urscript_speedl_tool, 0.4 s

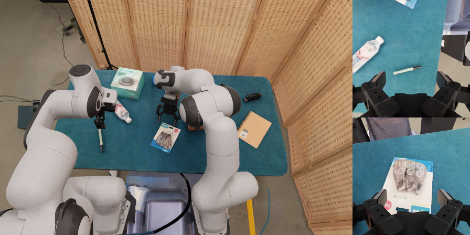R -27 1102 591, -18 71 -68, -97 0 26, 85. L -308 863 481, -2 100 0, 3 0 -100, 85. Camera 1174, 2 87 49, 100 -3 0

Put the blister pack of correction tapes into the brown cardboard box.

speedl(in_tool([0.006, -0.009, 0.087, -0.03, -0.01, 0.00]), a=5) # right
rq_move(0) # right
speedl(in_tool([0.000, 0.000, 0.000, 0.00, 0.00, 0.00]), a=5) # left
rq_move(0) # left
